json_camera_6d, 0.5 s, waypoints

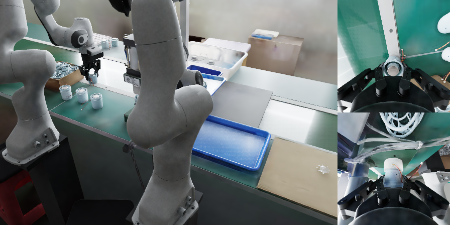R -124 -49 1234, -73 22 65, -48 50 -72, 51. L -442 -207 1576, 1 82 57, -63 44 -64, 51. Camera 744, -1 -82 -57
{"right": {"position": [-0.124, -0.049, 1.234], "rotation": [0.482, 0.838, 0.255, -0.484, 0.497, -0.720], "gripper": 0.051}, "left": {"position": [-0.442, -0.207, 1.576], "rotation": [0.780, 0.350, -0.519, -0.626, 0.444, -0.641], "gripper": 0.051}}

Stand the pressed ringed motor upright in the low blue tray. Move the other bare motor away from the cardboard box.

{"right": {"position": [-0.114, -0.062, 1.218], "rotation": [0.483, 0.838, 0.253, -0.484, 0.496, -0.721], "gripper": 0.011}, "left": {"position": [-0.424, -0.270, 1.508], "rotation": [0.771, 0.358, -0.527, -0.637, 0.438, -0.634], "gripper": 0.011}}
